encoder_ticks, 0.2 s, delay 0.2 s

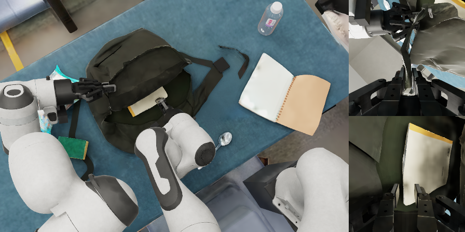R joints -77 -60 122 -130 151 169 145, 488 -23 43, 70 1 -72, 72 4 70, 25. L joints 1 41 6 -89 -61 81 -133, 590 96 197, -33 -88 -33, 74 -2 -68, 11. Camera 250 79 1181, 16 -10 -98, -55 -84 0
1177,1370,3439,570,3767,3969,3693,25,2062,2515,2121,1035,1359,2971,537,11

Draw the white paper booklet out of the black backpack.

1180,1359,3439,568,3762,3954,3712,25,2062,2515,2121,1035,1359,2971,537,0
